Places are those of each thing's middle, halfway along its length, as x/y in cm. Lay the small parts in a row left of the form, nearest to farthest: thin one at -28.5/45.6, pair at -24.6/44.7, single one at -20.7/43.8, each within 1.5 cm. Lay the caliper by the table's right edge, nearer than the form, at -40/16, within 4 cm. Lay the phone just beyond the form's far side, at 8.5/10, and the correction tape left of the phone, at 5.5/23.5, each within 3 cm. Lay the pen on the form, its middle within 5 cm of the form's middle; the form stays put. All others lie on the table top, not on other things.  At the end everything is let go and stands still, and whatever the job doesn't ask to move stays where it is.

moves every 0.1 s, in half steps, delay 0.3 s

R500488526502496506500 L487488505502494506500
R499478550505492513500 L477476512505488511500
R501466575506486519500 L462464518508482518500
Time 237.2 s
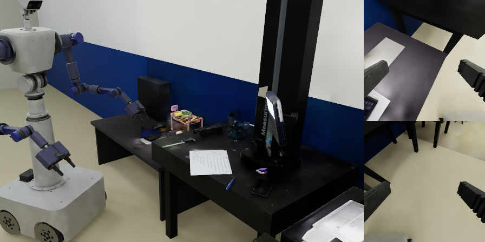C520 R355704625569567473462503408083e222660674 L435703815568567470461498408082e307659875 E500536

R501458592505482524500 L453452522508478525500
R502454599506482526500 L448444521506476526500
R501454597506484526500 L448446521506476526500
R503452601504482526500 L446444522504476526500
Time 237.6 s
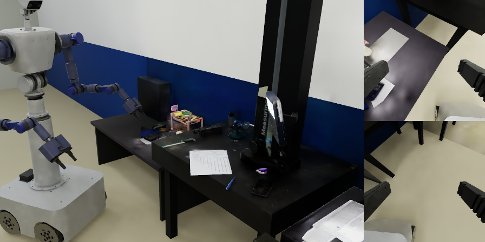C520 R355698638563575482469503405083e227660675 L428698818562576480471499404082e306660871 E500536

R502454599503482527500 L447446524504476526500
R503454596502482525500 L451450522504476524500
R502456599503482527500 L454454519501478523500
R504470583500484522500 L466472512499484518500
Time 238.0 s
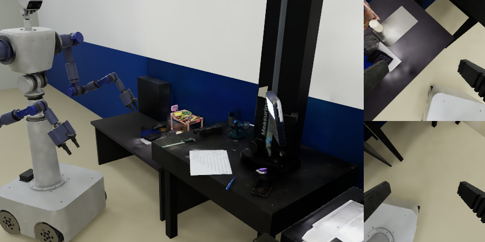C520 R355689660548588493482502402083e240659678 L416687824547588495489500401082e309659861 E500536

R503484566500488515500 L480490508500490511500
R502504536499494509500 L492504506500494504500
R500516506 L500512500
R499512498 L502508499
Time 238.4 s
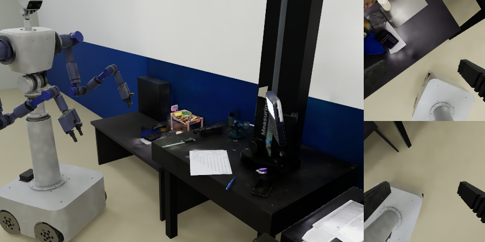C520 R355681680533594499494501400083e255655682 L407679828533594501504500400082e314658854 E500536

R499504498
L504500500
L504498500
hold
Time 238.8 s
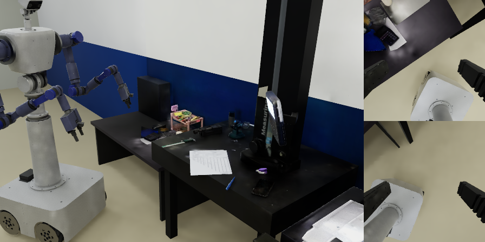C520 R356682683531595499497500400083e257654683 L406680828532595501506500400082e314658853 E500536

hold
B505498500
B509497500
B514495500
B517494500
B518494500
B519494501
B519494501
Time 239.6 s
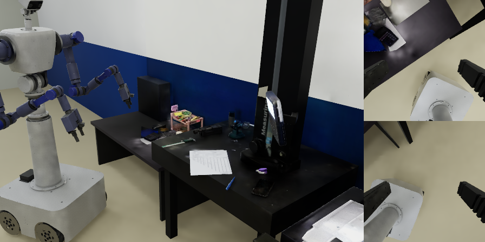C520 R357682682531595499497500400083e258654682 L407681827532595501506500400082e315658852 E500536

B519494500
B518494500
B518493501
B518493501
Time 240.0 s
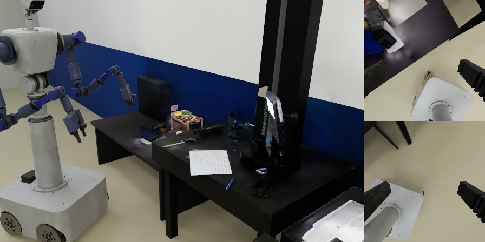C520 R361682679531595499497500400083e262654679 L411681823532595501506500400082e319658849 E500536

B518493501
B519494501
B519494501
B519494500
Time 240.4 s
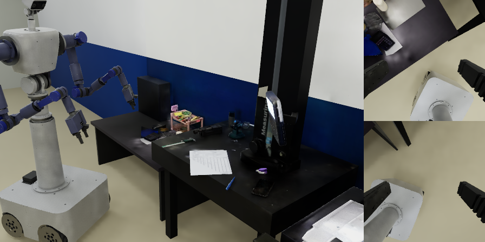C520 R365682675531595499497500400083e266654675 L415681820532595501506500400082e323658845 E500536

B518494501
B518494501
B518494501
B518493500
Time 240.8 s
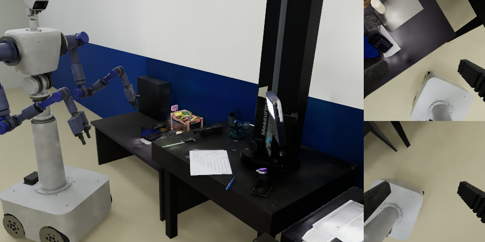C520 R368682673531595499497500400083e270654673 L419681817532595501506500400082e326658843 E500536

B519493501
B519493501
B519494501
B519494501
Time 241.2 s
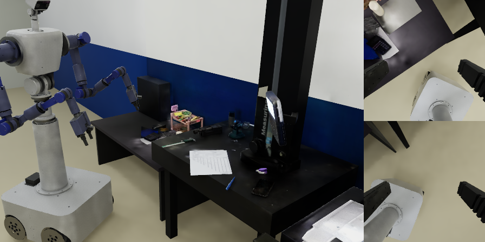C520 R373682669531595499497500400083e274654669 L423681814532595501506500400082e331658839 E500536

B518494501
B518494501
B518494501
B518494500
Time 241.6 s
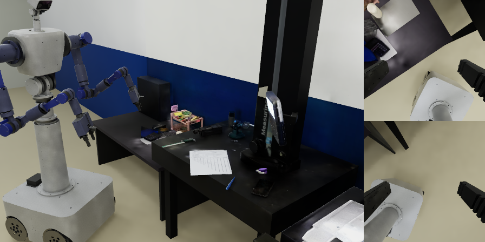C520 R377682666531595499497500400083e278654666 L427681811532595502506500400082e335658836 E500536

B518493500
B519493501
B519493501
B519494501
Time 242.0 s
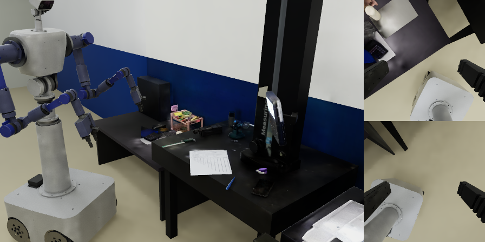C520 R381682663531595499497500400083e282654662 L431681808532595502506500400082e338658833 E500536

B519494501
B518494501
B518494501
B518493501
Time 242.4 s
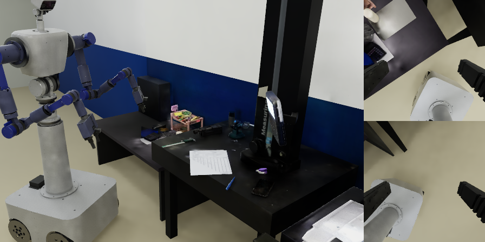C520 R385682660531595499497500400083e286654659 L435681805532595502506500400082e342658829 E500536

B518493501
B519493501
B519494501
B519494501
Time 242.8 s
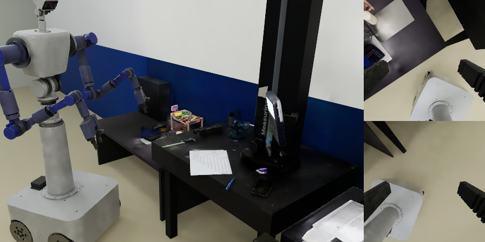C520 R389682657531595499497500400083e290654656 L439681802532595502506500400082e346658826 E500536

B518494501
B518494500
B518494501
B518494501
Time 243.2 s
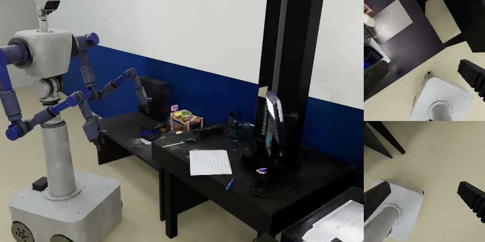C520 R393682653531595499497500400083e295654653 L442681799532595502507500400082e350658823 E500536

B519493501
B519493501
B519493501
B519494501
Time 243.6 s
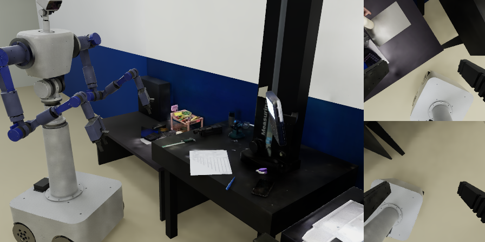C520 R397682650531595499498500400083e299654650 L446681796532595502507500400082e354658820 E500536

B518494501
B518494501
B518494500
B518493500
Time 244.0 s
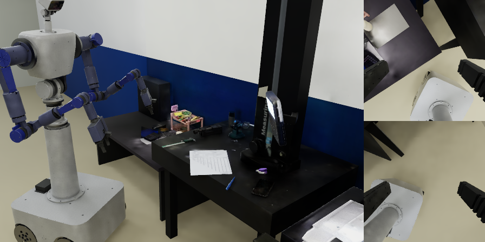C520 R402682647531595499498500400083e303654646 L450681793532595502507500400082e358658817 E500536

B518493501
B519493501
B519494501
B519494501
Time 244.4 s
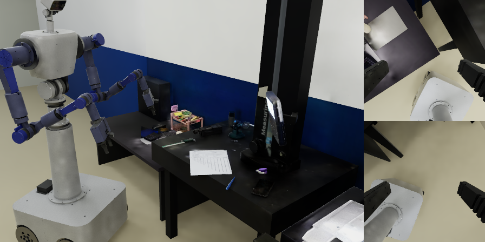C520 R406682644531595500498500400083e307654643 L454681790532595502507500400082e361658814 E500536

B519494501
B518494501
B518494501
B518494501
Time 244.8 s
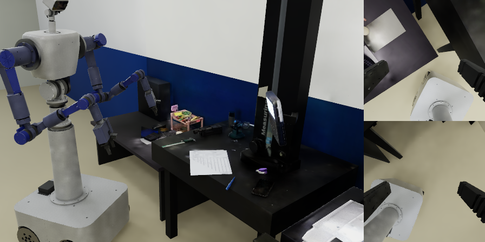C520 R410682641531595500498500400083e311654640 L458681787532595502507500400082e365658811 E500536

B518493501
B518493501
B519493500
B519494500
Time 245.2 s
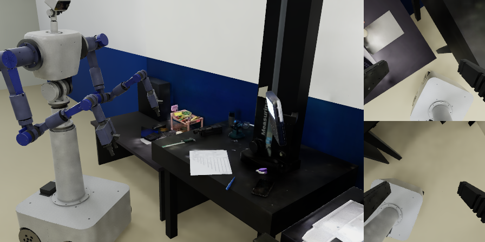C520 R414682638531595500498500400083e315654637 L462681784532595502507500400082e369658808 E500536

B519494501
B519494501
B518494501
B518493501
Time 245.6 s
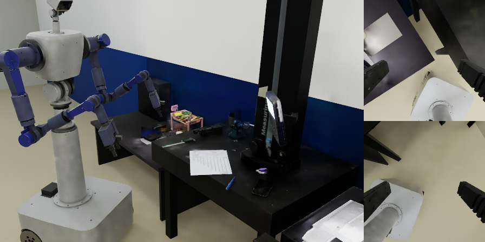C520 R418682635531595500498500400083e319654633 L466681781532595502507500400082e373658804 E500536

B518493501
B518493501
B518494501
B519494501
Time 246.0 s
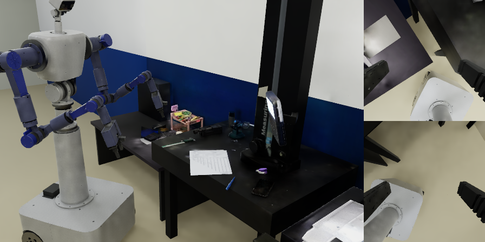C520 R422682632531595500498500400083e323654630 L470681778532595502508500400082e377658801 E500536

B519494501
B519494501
B518494501
B518494501
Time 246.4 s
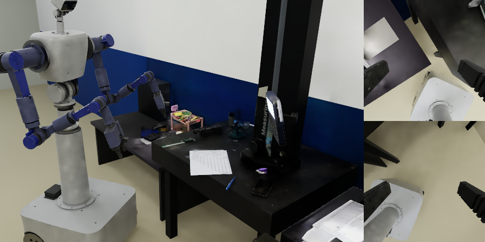C520 R426682629531595500499500400083e327654627 L474681775532595502508500400082e381658798 E500536

B518493500
B518493500
B519493501
B519494501
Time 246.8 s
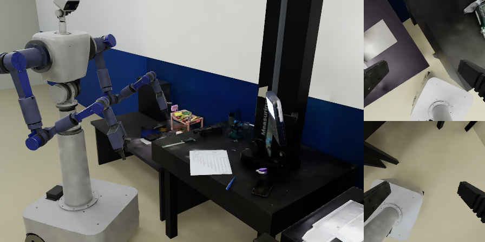C520 R430682626531595500499500400083e332654624 L478681772532595502508500400082e385658795 E500536

B519494501
B518494501
B518494501
B518493501
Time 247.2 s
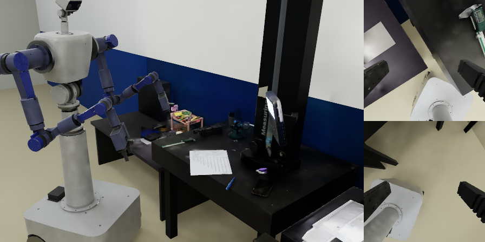C520 R434682623531595500499500400083e336654621 L482681769532595502508500400082e389658792 E500536

B518493501
B519493501
B519494500
B519494501
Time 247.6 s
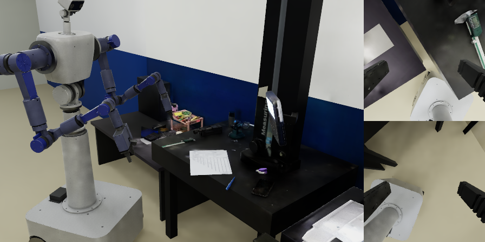C520 R439682620531595500499500400083e340654618 L485681766532595502508500400082e392658789 E500536

B518494501
B518494501
B518494501
B518494501
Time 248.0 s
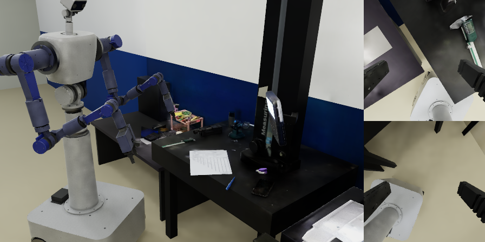C520 R443682617531595500499500400083e344654614 L489681763532595502508500400082e396658786 E500536

B519493501
B519493501
B519493501
B518494501
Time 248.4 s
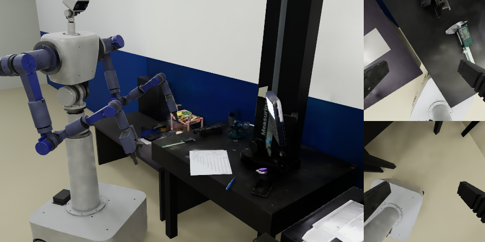C520 R447682614531595500499500400083e348654611 L493681760532595502508500400082e400658783 E500536

B518494501
B518494501
B518494501
B519493500
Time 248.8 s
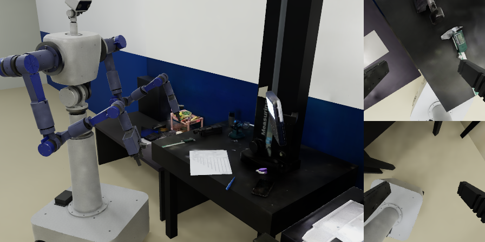C520 R451682611531595500499500400083e352654608 L497681757532595502509500400082e404658780 E500536

B519493500
B519493501
B518494501
B518494501
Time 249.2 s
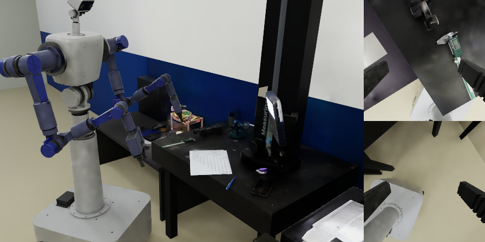C520 R455682608531595500500500400083e356654605 L501681754532595502509500400082e408658777 E500536

B518494501
B518494501
B519493501
B519493501
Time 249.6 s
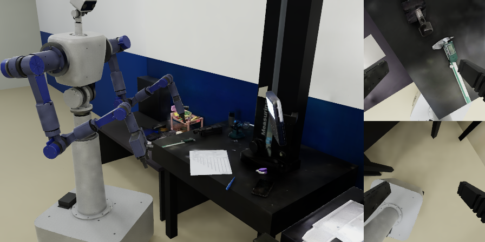C520 R459682605531595500500500400083e361654602 L505681751532595502509500400082e412658773 E500536

B519493501
B519494501
B518494501
B518494501
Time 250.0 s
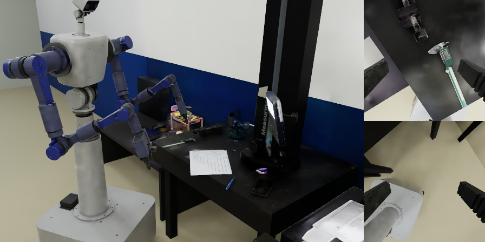C520 R463682602531595500500500400083e365654599 L509681748532595503509500400082e416658770 E500536

B518494501
B518493501
B518493500
B519493500
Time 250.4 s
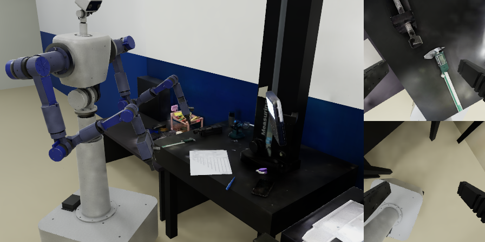C520 R468682599531595500500500400083e369654596 L513681745532595503509500400082e420658767 E500536

B519494501
B519494501
B518494501
B518494501
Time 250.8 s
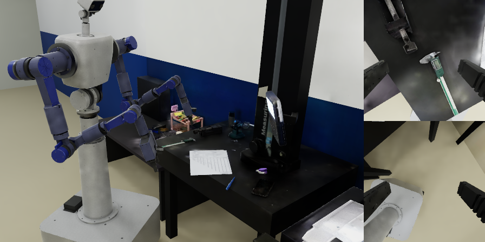C520 R472682596531595500500500400083e373654592 L517681742532595503509500400082e424658764 E500536

B518494501
B518493501
B519493501
B519493501
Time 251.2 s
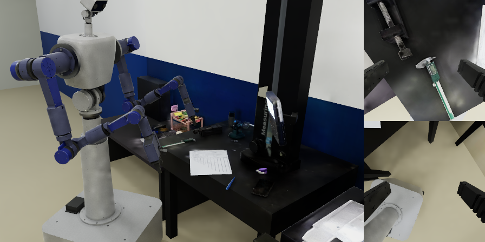C520 R476682593531595500500500400083e377654589 L521681740532595503509500400082e428658761 E500536

B519494501
B518494501
B518494501
B518494500
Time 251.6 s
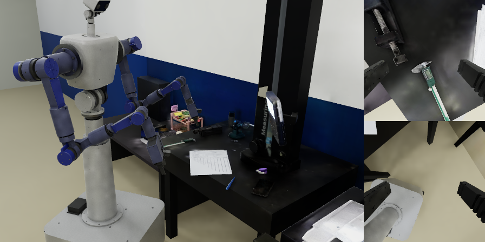C520 R480682590531595500500500400083e381654586 L525681737532595503510500400082e432658758 E500536

B518494501
B519493501
B519493501
B519493501
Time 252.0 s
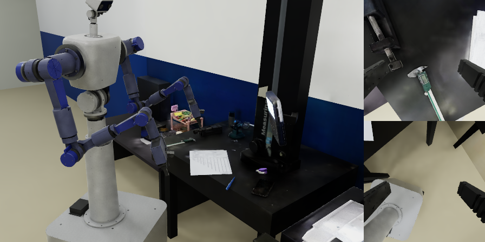C520 R484682587531595500501500400083e386654583 L529681734532595503510500400082e436658755 E500536

B518494501
B518494500
B518494500
B518494501
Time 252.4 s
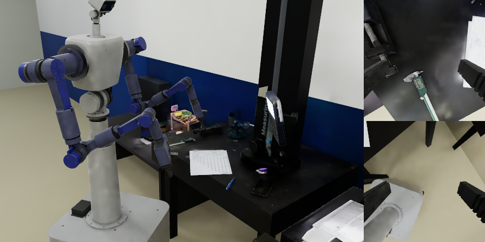C520 R489682584531595500501500400083e390654580 L533681731532595503510500400082e440658752 E500536

B519493501
B519493501
B519493501
B518494501
